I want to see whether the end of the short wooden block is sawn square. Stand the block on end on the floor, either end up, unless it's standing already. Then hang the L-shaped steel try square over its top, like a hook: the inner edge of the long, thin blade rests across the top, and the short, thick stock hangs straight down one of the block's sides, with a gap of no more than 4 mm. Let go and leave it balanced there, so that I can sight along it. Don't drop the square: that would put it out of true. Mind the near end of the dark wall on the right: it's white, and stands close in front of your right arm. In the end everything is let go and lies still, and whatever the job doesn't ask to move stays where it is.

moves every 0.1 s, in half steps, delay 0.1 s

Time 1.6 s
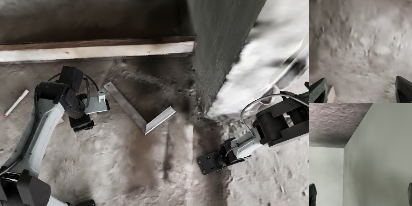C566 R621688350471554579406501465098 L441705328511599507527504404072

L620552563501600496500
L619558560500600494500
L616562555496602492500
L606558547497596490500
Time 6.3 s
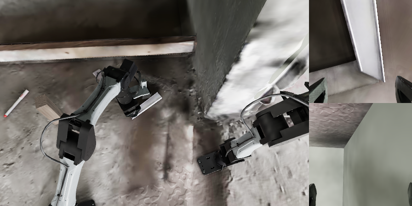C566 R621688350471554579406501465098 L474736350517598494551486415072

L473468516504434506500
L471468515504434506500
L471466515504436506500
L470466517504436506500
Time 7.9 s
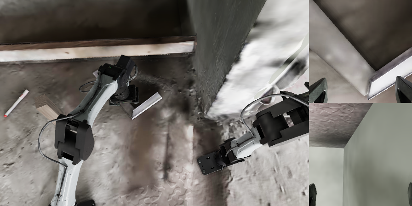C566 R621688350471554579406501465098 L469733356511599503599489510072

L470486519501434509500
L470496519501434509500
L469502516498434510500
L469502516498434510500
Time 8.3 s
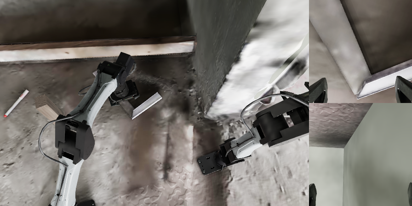C566 R621688350471554579406501465098 L468731357508600504592491537072

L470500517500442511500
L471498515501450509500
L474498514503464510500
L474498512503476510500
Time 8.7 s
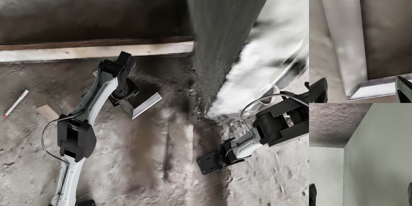C566 R621688350471554579406501465098 L468731358506600504581493558072

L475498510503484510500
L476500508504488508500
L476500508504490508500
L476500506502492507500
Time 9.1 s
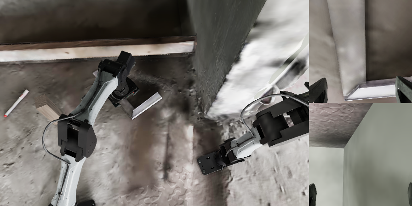C566 R621688350471554579406501465098 L467731358505600504578493563072

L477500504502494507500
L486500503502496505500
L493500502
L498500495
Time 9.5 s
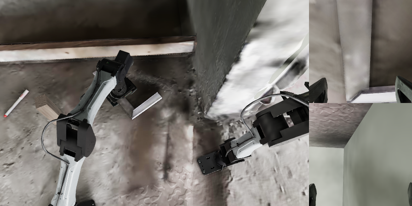C566 R621688350471554579406501465098 L465731360502600505576495565072

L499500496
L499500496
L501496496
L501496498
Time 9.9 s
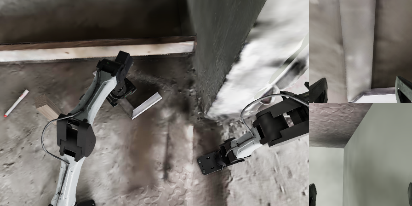C566 R621688350471554579406501465098 L464732359501600505576496565072

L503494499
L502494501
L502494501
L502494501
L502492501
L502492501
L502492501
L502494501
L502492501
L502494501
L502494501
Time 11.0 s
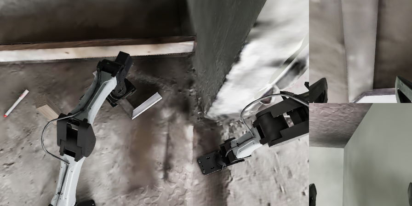C566 R621688350471554579406501465098 L464732359501600504576497565072

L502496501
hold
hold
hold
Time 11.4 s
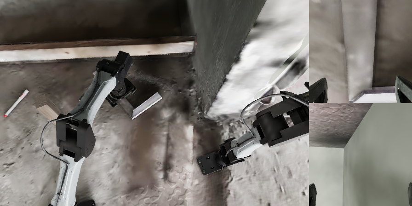C566 R621688350471554579406501465098 L464731359501600505576496565072

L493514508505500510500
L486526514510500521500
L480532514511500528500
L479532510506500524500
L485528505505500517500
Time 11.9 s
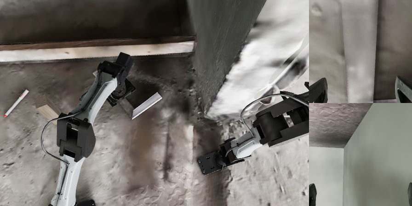C566 R621688350471554579406501465098 L462734361495599509576498565072

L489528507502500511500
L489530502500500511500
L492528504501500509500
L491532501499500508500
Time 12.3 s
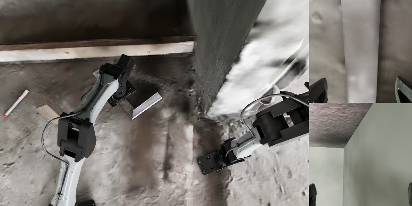C566 R621688350471554579406501465098 L461736362491599512576499565072

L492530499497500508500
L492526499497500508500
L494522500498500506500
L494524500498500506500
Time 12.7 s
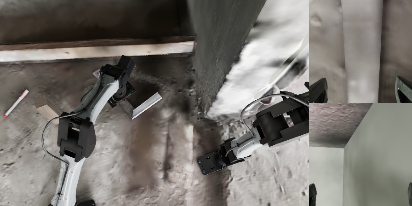C566 R621688350471554579406501465098 L461738362490599512576500565072

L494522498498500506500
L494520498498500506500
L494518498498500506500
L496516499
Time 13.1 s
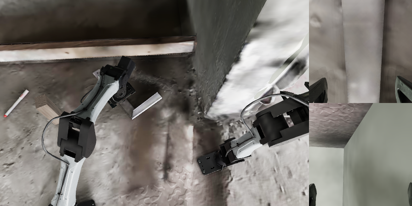C566 R621688350471554579406501465098 L460739362490599512576500565072

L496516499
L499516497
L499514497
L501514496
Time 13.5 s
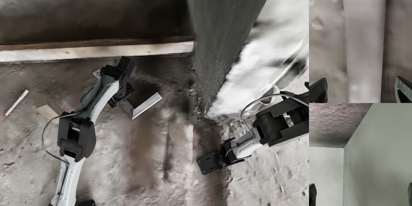C566 R621688350471554579406501465098 L460739363488598513576501565072

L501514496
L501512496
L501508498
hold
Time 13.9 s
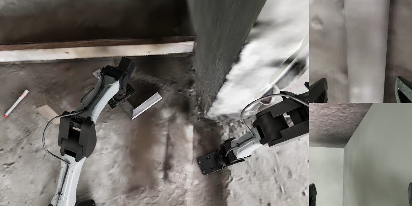C566 R621688350471554579406501465098 L459740362488599512576502565072

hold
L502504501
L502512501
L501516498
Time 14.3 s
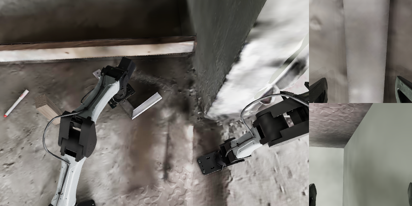C566 R621688350471554579406501465098 L460741363488599512576501565072

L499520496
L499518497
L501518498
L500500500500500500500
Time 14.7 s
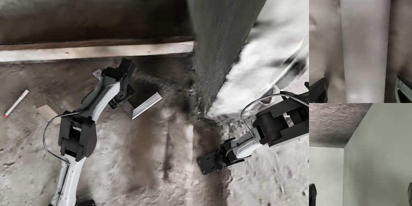C566 R621688350471554579406501465098 L460742363488598513576501565072

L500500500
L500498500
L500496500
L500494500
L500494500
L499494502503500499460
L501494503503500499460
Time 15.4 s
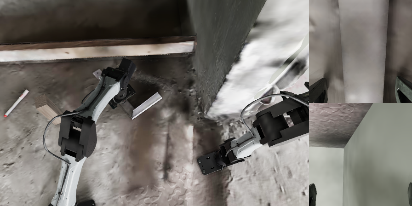C566 R621688350471554579406501465098 L460742363488598513576501565061

L499496497500500500460
L499496496498500499461
L499496497498500499461
L501496498500500500461
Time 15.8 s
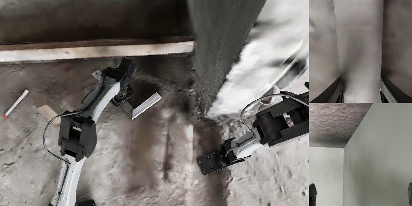C566 R621688350471554579406501465098 L460742363488598513576501565039

L502496501
L501496498
L501496498
L501496498
L500496500
L500496500
L500496500
L500496500
L500496500
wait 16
L498484493
L495472485
L491446473
L486424467
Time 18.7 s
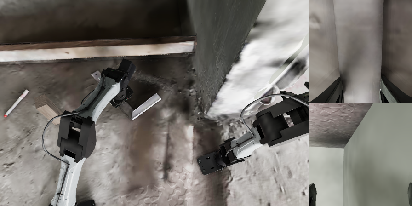C566 R621688350471554579406501465098 L459742361487598512576502565040

L480394461510512495490
L477376458521522490490
L468370452527538491490
L466374454532548493490
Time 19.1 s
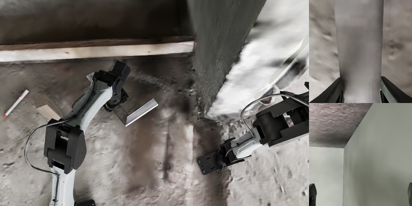C566 R621688350471554579406501465098 L455728351488598515580501560040

L460388451535556498490
L453402453535560502490
L453416460537562509490
L455426465538562514490
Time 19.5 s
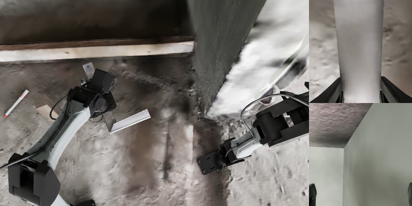C566 R621688350471554579406501465098 L449710341496593536593490536040

L458436468539562521490
L458442470537560526490
L458446474539558533490
L461450479540554536490
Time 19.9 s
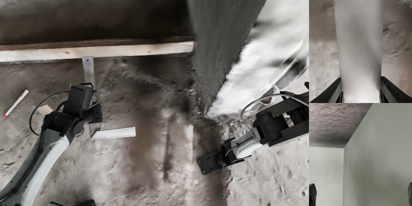C566 R621688350471554579406501465098 L441700334500583555600496506040

L460456481541552540490
L457458482539548546490
L459462485537544550490
L460464488537542552490
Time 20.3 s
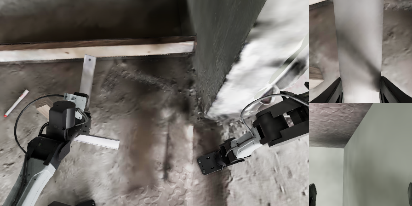C566 R621688350471554579406501465098 L434694330501569573597516483040

L459468489537538556490
L460470492536536560490
L462472493534532564490
L462474495532530565490
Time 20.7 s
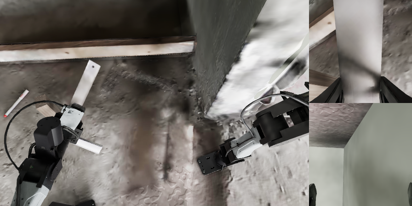C566 R621688350471554579406501465098 L427690327498552585585546474040

L459476496531526567490
L460476498530522569490
L462478499528520570490
L461482501527518572490
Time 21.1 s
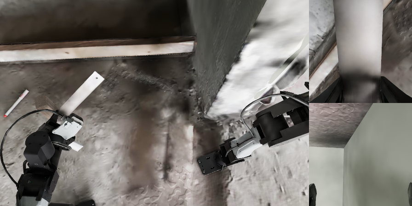C566 R621688350471554579406501465098 L420687325493534594563574478040

L460484505525514573490
L459488507524512575490
L462492510520510573490
L464494512518508568490
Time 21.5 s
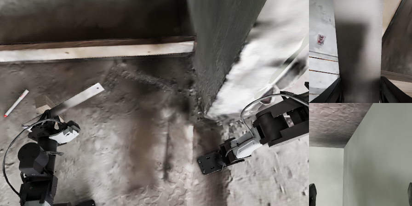C566 R621688350471554579406501465098 L412685325487516598534594489040

L470500517510506559490
L474506518507504551490
L478506520504506536490
L478504520502506524490
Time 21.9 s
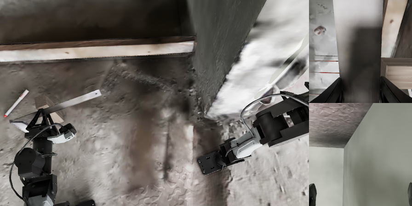C566 R621688350471554579406501465098 L406686326485504599507600497040

L486500514501506515490
L496494511501506509490
L501490509502506507490
L499488508504504506490
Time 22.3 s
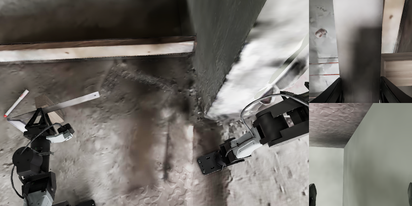C566 R621688350471554579406501465098 L404688328486504599501600496040

L497486508504502506490
L497488508502502505490
L496490505
L499486504
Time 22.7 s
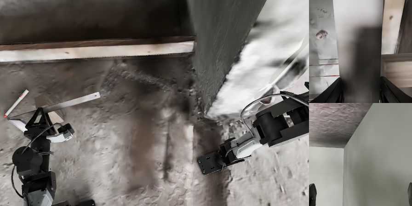C566 R621688350471554579406501465098 L404688328487504599499600496040

L499484504
L499484504
L499484504
L499482504
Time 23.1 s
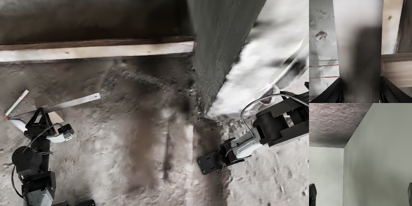C566 R621688350471554579406501465098 L404688328487504599499600496040

L499484502
L499490502
hold
hold
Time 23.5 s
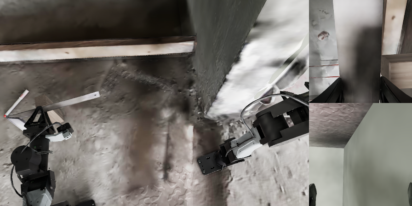C566 R621688350471554579406501465098 L404687329487503599498600497040

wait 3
L506502519
L514506539
L517510553501496498490
L516516550
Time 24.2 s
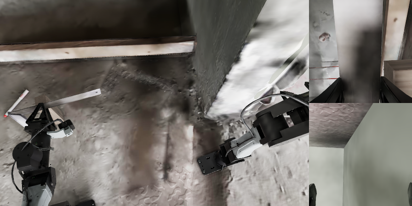C566 R621688350471554579406501465098 L405686333489502599498600498040

L508516541499492497490
L500510523499492497490
L499508519499494497490
L502506518
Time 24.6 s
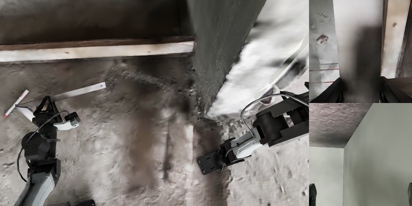C566 R621688350471554579406501465098 L407688339488503599498600497040

L505510521
L506512519
L505512515
L506510513
